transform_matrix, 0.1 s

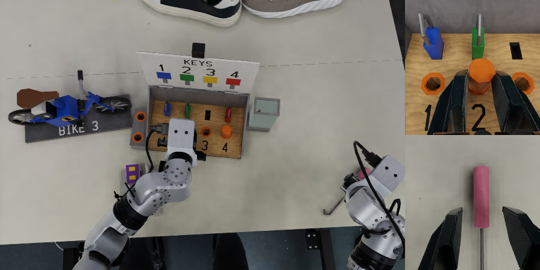R 229 -389 43, 36 -35 -86, -71 -71 -1, 39. L 364 -16 55, 81 -10 -57, -13 -99 -1, 20. Camera 133 -46 835, 27 -1 -96, -3 -100 0
right matrix: 0.606 -0.708 0.363 0.229 -0.617 -0.706 -0.347 -0.389 0.502 -0.013 -0.865 0.043; gripper: 0.039
left matrix: 0.566 -0.130 0.814 0.364 -0.085 -0.991 -0.099 -0.016 0.820 -0.013 -0.572 0.055; gripper: 0.020

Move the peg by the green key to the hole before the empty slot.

right matrix: 0.605 -0.708 0.363 0.229 -0.618 -0.706 -0.347 -0.389 0.502 -0.014 -0.865 0.043; gripper: 0.040
left matrix: 0.560 -0.129 0.819 0.365 -0.088 -0.991 -0.096 -0.016 0.824 -0.018 -0.566 0.060; gripper: 0.000
